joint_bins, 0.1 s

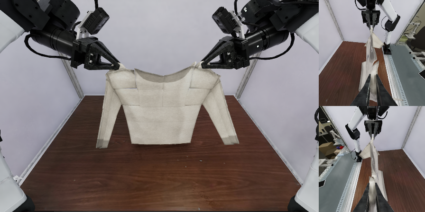R joints 23 107 138 -86 -62 -44, 281 -119 430, -9 91 -40, 99 5 -13, 11. L joints -23 106 135 -85 60 44, 276 125 429, -8 -91 -42, -99 3 12, 12. Camera -79 6 575, 77 0 -63, 0 -100 0

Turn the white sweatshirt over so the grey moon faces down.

128 128 128 127 128 128 0 128 128 129 128 128 128 0
